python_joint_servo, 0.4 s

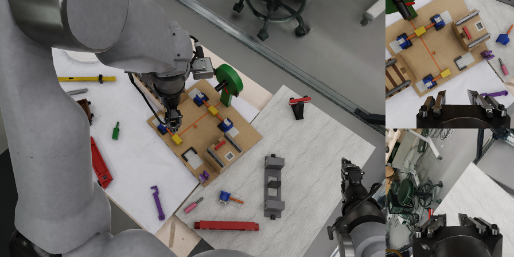R joints -51 68 16 123 113 -16 74, 517 -100 179, 68 33 -66, -43 -56 -71, 22. L joints 92 75 -19 -117 -117 22 29, 325 300 174, -10 -6 -99, -62 -78 11, 41. Camera 91 35 1016, 29 24 -93, 64 -77 0
right.servo_j([-0.890, 1.185, 0.278, 2.142, 1.967, -0.284, 1.299])
right.gripper.move(0.022)
left.servo_j([1.609, 1.317, -0.329, -2.039, -2.042, 0.380, 0.501])
left.gripper.move(0.041)

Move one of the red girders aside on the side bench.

left.servo_j([1.885, 1.264, -0.653, -1.892, -1.665, 0.084, 0.649])
